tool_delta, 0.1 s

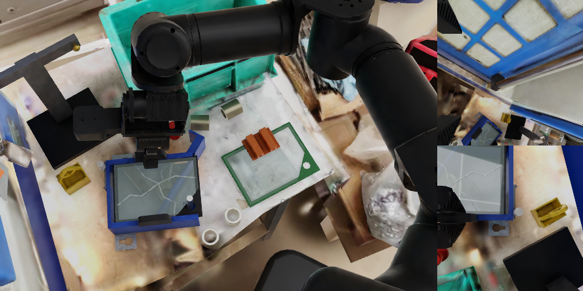R -134 953 334, -14 99 -2, -11 0 99, 12. L -174 492 -144, -45 82 36, 62 -1 79, 108. Camera 1032, 0 94 35, 100 0 0

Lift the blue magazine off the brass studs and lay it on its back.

R501499500500500500524
